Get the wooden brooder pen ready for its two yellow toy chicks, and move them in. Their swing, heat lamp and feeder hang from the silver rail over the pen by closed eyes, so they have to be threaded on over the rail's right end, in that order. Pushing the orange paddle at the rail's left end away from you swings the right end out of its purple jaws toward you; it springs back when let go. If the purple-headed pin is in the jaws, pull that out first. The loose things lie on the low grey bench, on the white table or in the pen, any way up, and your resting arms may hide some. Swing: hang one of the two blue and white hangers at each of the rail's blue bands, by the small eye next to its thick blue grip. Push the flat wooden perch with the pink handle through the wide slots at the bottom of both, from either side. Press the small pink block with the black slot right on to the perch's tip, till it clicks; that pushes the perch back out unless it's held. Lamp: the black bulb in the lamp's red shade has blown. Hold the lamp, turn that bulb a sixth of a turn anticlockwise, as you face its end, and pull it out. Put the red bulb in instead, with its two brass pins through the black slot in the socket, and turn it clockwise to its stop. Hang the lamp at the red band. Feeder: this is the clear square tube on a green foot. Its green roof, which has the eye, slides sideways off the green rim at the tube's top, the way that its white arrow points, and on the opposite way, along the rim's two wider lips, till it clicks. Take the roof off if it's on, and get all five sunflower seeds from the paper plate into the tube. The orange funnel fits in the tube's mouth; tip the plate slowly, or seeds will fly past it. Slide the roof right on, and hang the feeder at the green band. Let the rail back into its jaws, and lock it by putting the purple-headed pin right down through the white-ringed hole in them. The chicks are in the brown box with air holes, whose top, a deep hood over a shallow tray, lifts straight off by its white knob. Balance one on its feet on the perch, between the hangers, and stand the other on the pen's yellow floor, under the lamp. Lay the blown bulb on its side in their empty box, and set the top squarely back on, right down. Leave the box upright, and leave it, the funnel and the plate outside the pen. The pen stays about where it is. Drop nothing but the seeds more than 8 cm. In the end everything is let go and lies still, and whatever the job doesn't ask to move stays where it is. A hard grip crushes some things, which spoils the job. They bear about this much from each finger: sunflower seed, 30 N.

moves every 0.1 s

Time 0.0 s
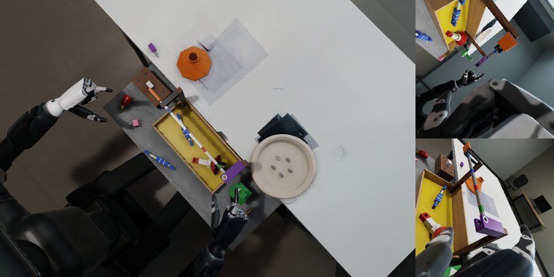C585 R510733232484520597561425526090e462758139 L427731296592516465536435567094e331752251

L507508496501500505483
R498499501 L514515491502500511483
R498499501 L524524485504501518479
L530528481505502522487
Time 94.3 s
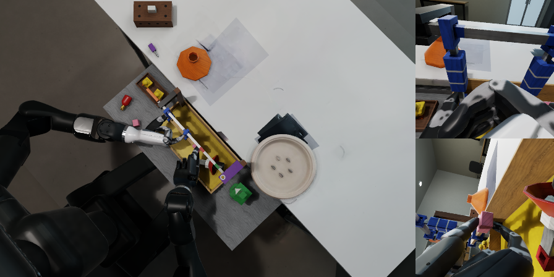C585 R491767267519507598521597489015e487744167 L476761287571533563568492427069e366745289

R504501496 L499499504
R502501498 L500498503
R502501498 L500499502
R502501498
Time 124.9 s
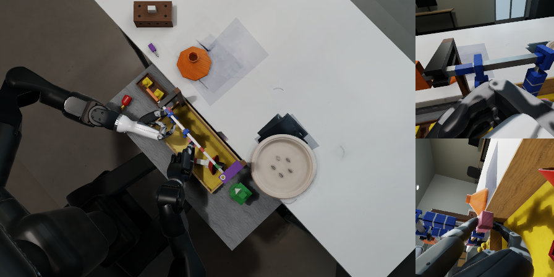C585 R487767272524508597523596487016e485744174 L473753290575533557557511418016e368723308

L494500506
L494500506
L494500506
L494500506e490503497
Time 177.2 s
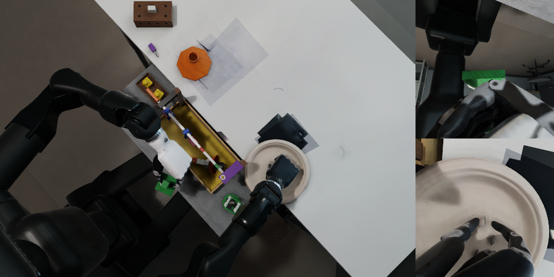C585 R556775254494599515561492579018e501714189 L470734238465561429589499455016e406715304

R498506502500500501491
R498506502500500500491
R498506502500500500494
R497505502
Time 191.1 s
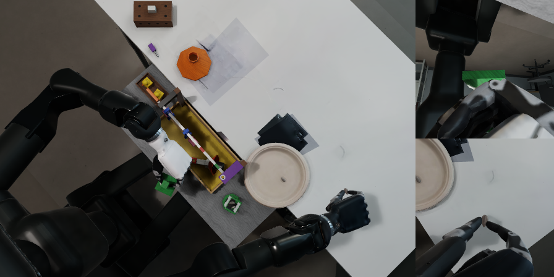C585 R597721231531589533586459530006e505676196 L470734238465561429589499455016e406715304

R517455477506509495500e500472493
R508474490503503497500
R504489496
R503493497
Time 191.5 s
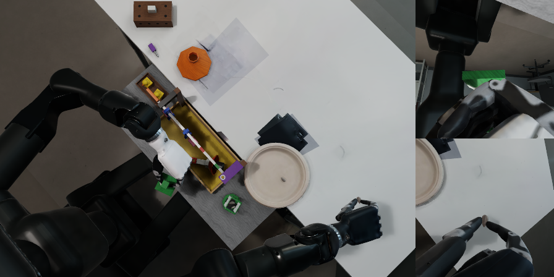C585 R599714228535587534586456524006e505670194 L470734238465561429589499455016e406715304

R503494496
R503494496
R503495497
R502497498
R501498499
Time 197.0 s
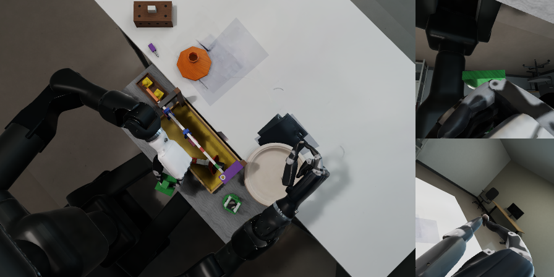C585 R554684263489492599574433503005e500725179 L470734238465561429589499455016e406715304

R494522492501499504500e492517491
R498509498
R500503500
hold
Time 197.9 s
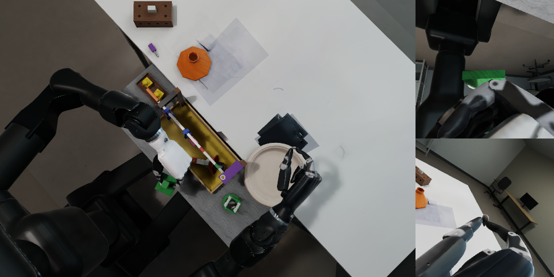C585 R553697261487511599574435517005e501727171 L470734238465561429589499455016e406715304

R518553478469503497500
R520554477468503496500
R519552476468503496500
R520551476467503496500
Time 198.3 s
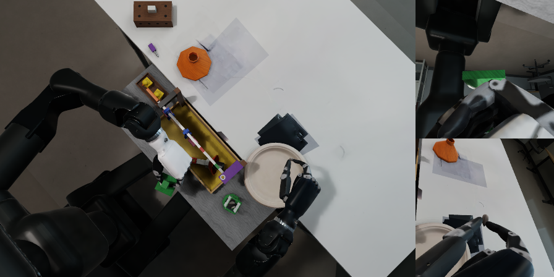C585 R558720254490554584572446543005e505723163 L470734238465561429589499455016e406715304

R519548477468503495500
R519546479469503495505
R516547482469502496505
R514547484469502497500
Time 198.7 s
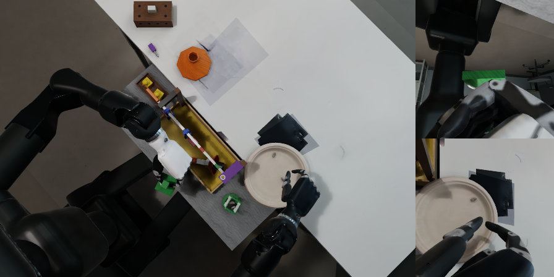C585 R563743246495586551571467562004e509716163 L470734238465561429589499455016e406715304

R512538488474501497500
R509531492478501497500
R506521497485500498500e497496523
R503513501490500499500e496499520
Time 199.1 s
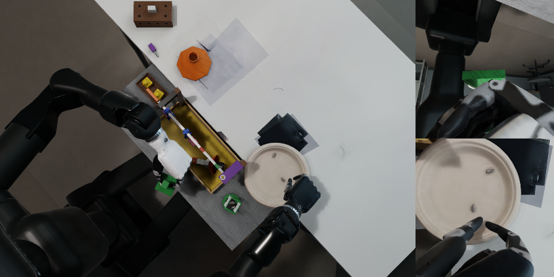C585 R567755241499597525571483568004e509713170 L470734238465561429589499455016e406715304

R499507502495500500500
R497503503
hold
hold
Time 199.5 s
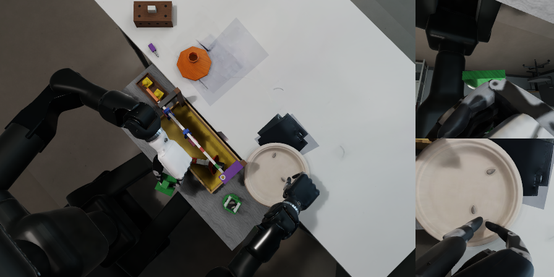C585 R567756242499597523571485569004e508713173 L470734238465561429589499455016e406715304

hold
hold
hold
hold
R500504499496495498507
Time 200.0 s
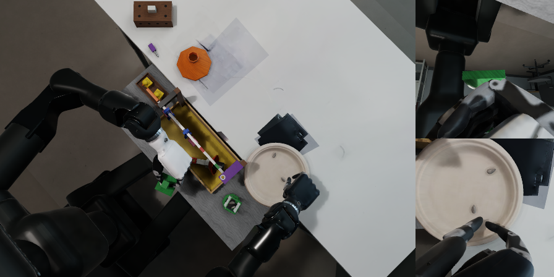C585 R567756242499598521570485570004e508712173 L470734238465561429589499455016e406715304

R499507499491490495507
R498511500486484492507
R498512502483480489507
R497513503482478488510
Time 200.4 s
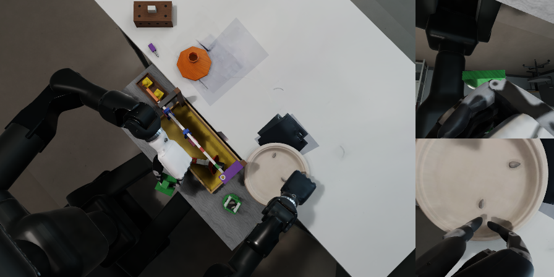C585 R566762240509600499550496586009e508710177 L470734238465561429589499455016e406715304

R496513504481477489509
R496514504482478490511
R495513506484480490509
R495517506491488494505
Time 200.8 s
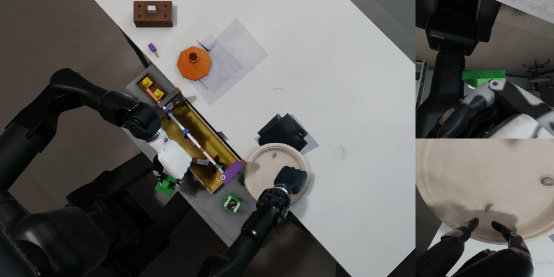C585 R565769239526594479525514596018e506708184 L470734238465561429589499455016e406715304

R495522505497495499500
R497519503
R496513504
R497506506501499500490
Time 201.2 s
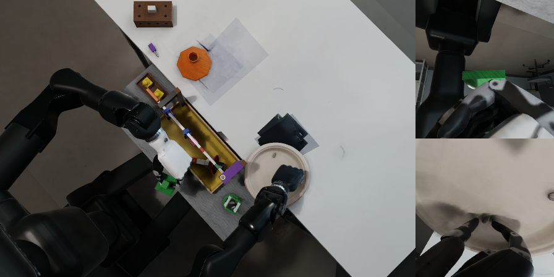C585 R565774240527594478523516596018e503709189 L470734238465561429589499455016e406715304

R497505505501498500490
R497506503500498500492
R497506501500499500495
R497504502
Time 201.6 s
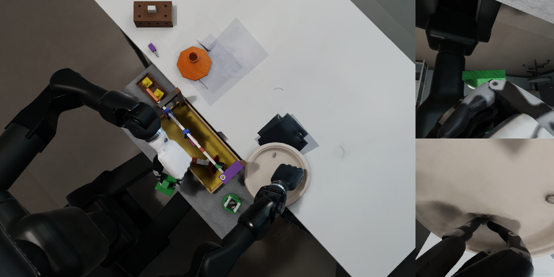C585 R565775241528593478522516596008e503709191 L470734238465561429589499455016e406715304

R497505501e498500503
R497505501
R497504501
R497504501
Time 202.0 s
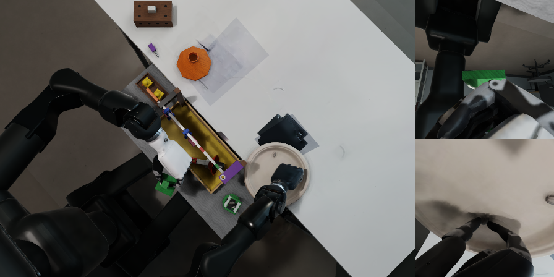C585 R565775241529593478522516596008e503709191 L470734238465561429589499455016e406715304

R497504500
R497504500
R497504500
R497504500
R497504500
R498504500
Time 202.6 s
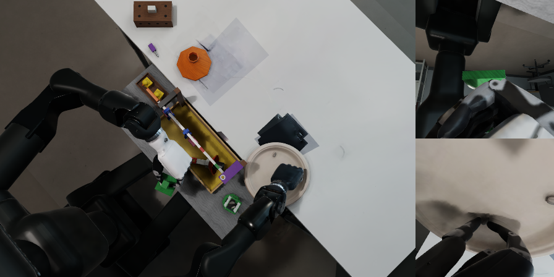C585 R565775241529593478522516596008e503709191 L470734238465561429589499455016e406715304

R497504500
R497504501
R497504500
R496504501
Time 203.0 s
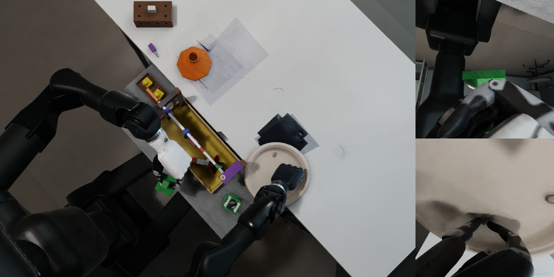C585 R566775241529593479522515596008e503709191 L470734238465561429589499455016e406715304

R497504500
R497504500
R497493499
R497483498500501502500
R492475490
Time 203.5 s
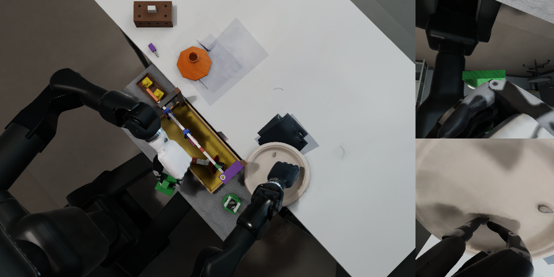C585 R561773242526594478521517596008e505709185 L470734238465561429589499455016e406715304

R489470482503503499500
R475478472505502499500
R464489462505502499500
R460496460504502500500
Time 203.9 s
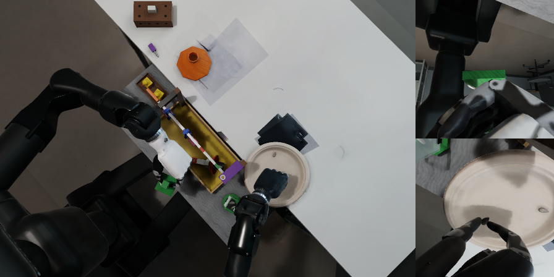C585 R548764236527595485523509597008e510711165 L470734238465561429589499455016e406715304

R462498462504502501500
R462496465504502500500
R459496466504502500500
R459497470504502501500e487523465
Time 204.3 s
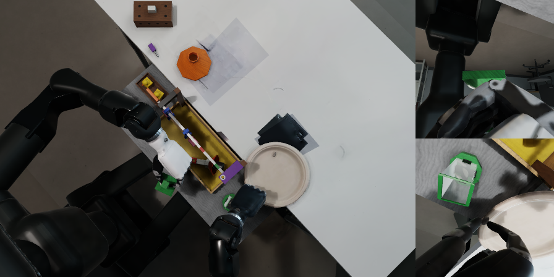C585 R531762226527596492525501597008e509716149 L470734238465561429589499455016e406715304

R461498474504501501500e479535471
R470511481502501503500
R477522487500500504500
R491512493e489516495
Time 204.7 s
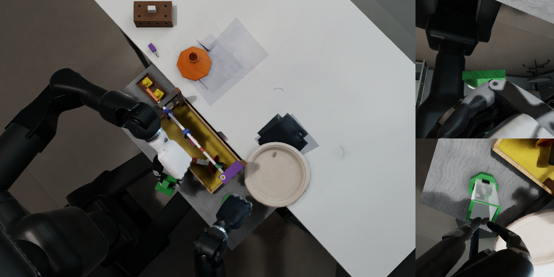C585 R522764220525597495526498597008e504725142 L470734238465561429589499455016e406715304

R497503498e494510498
R498502499
hold
hold
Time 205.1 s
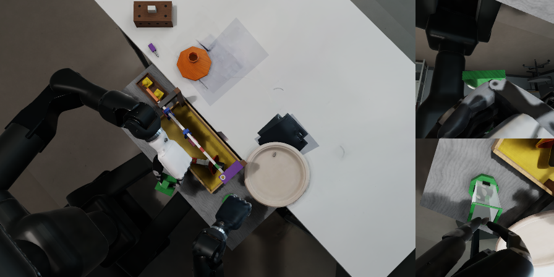C585 R521765219524597495526498596008e502727141 L470734238465561429589499455016e406715304

hold
hold
hold
hold
R500500500499500500509
R500500500500500500509
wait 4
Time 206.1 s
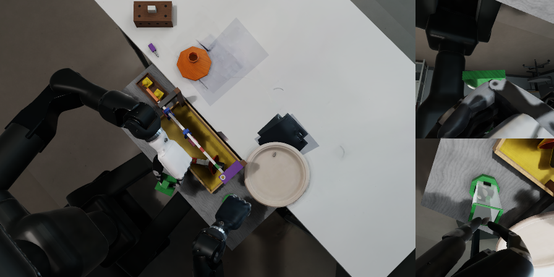C585 R521765219524597495526499596009e502727141 L470734238465561429589499455016e406715304

R500500501500500500513
R500500500500500500513
R500500500500500500508
hold
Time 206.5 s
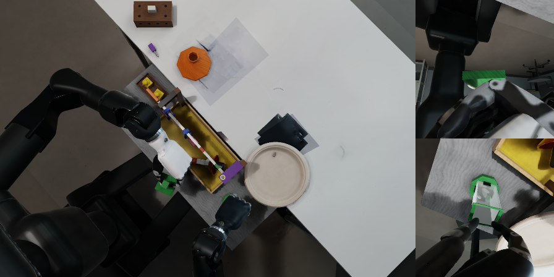C585 R521765219524597495526499596018e502727141 L470734238465561429589499455016e406715304

hold
hold
R501498500
R502496499
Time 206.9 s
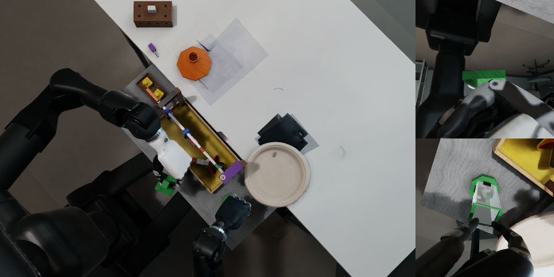C585 R521765219524597495526499597018e503727142 L470734238465561429589499455016e406715304

R508494507497498500495
R514492516494497501495e502502524
R530495529491495501491e506497541
R533505540490493502492
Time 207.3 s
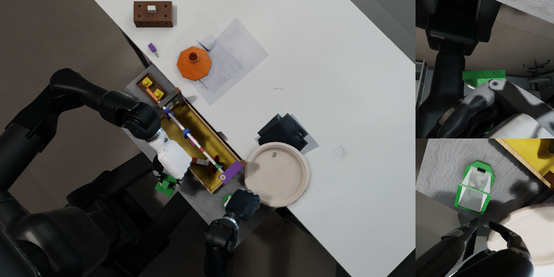C585 R530765224524596485520510597010e504725151 L470734238465561429589499455016e406715304

R538508539489494502500
R542506537490495502500
R531509527494497501500
R517512520497499500500
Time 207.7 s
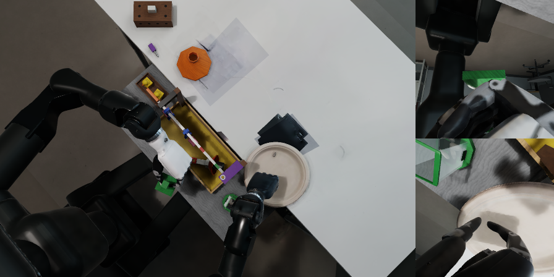C585 R544770234522594475515522596008e507719167 L470734238465561429589499455016e406715304

R503516511
R497517503
R494509494e502501492
R494504484e504499483
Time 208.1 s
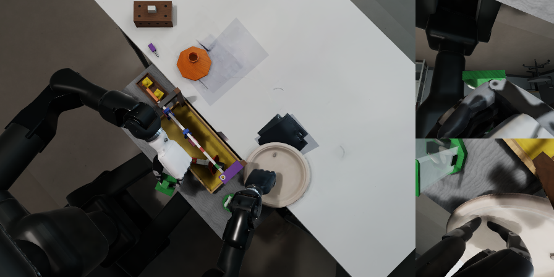C585 R542775235523594474513524596008e506720169 L470734238465561429589499455016e406715304

R498499480
R501500477
R500498479
R500493483
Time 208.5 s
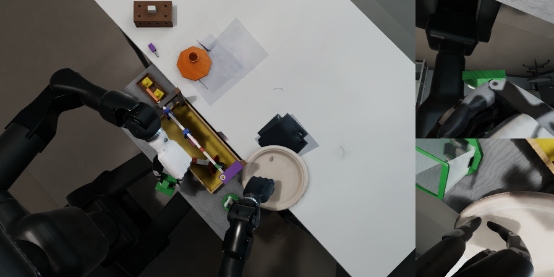C585 R541773229523594474512523596008e507719163 L470734238465561429589499455016e406715304

R503483491500502500509
R506475498500501500509
R508475501500501500513
R508475503500500499512
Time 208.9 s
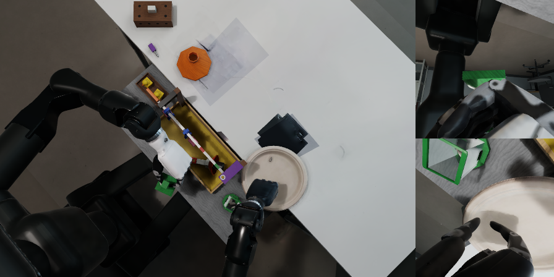C585 R543766228522594474514524596016e509716161 L470734238465561429589499455016e406715304

R505485502500500499508
R503493501
hold
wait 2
R501502506504506502500
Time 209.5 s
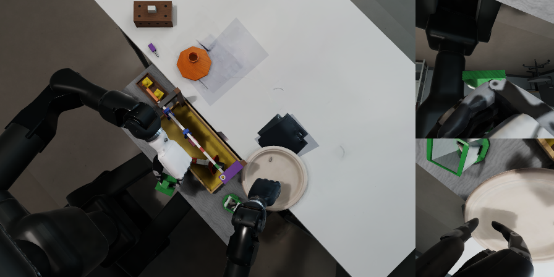C585 R544763229522594475515523596019e509715162 L470734238465561429589499455016e406715304

R502504512508511504500
R504507520514517506500
R504510525518521508500
R504512526519524509500
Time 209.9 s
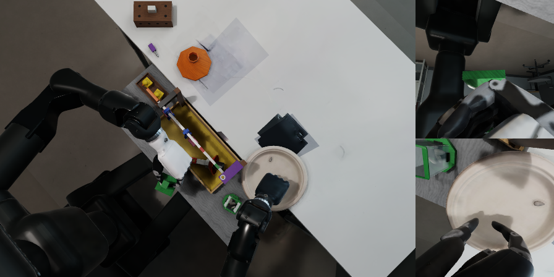C585 R548763236511599491539504592019e507719165 L470734238465561429589499455016e406715304

R502513527519524509500
R501513528519523509500
R501513528519522509500
R501513529519524509500e473526531
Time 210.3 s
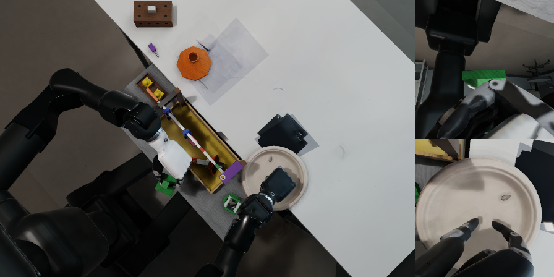C585 R553764246503598518568485572019e501726173 L470734238465561429589499455016e406715304

R501513530519525509500e465528539
R495517533519522510500
R490518536518520510500
R487522528512512507500
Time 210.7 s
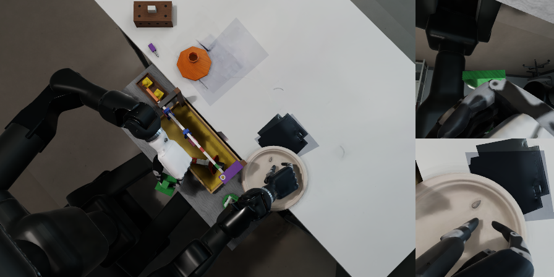C585 R557768253504591541589477541019e490733187 L470734238465561429589499455016e406715304

R481527524506503506500
R488520513502500503496
R496513503e490501510
R499508502500500500493e491501510
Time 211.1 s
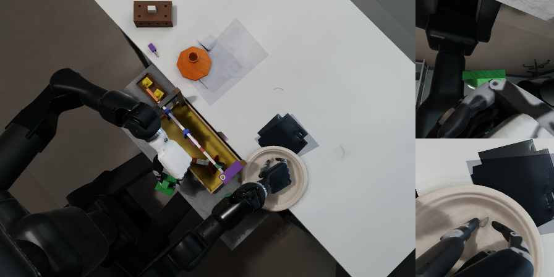C585 R555774256503590544590479538018e485734192 L470734238465561429589499455016e406715304

R494509505501499501493
R493509506500498501492
R495509503499499500495
R497507501
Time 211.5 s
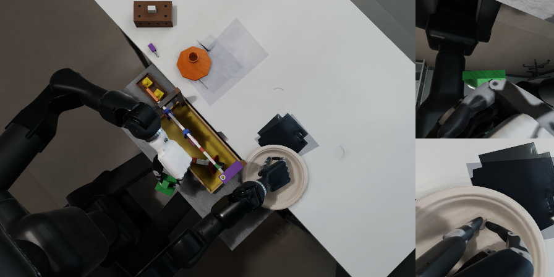C585 R555775258503589545589478539004e484734193 L470734238465561429589499455016e406715304

R497506500500500501505
R496506500
R497506500e495501504
R497506500
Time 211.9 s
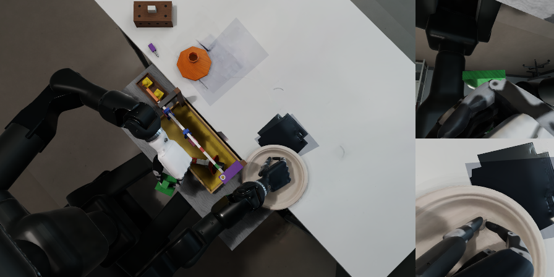C585 R555775258503589546590477538004e484734194 L470734238465561429589499455016e406715304

R495505501
R496505500
R497505499
R497504499
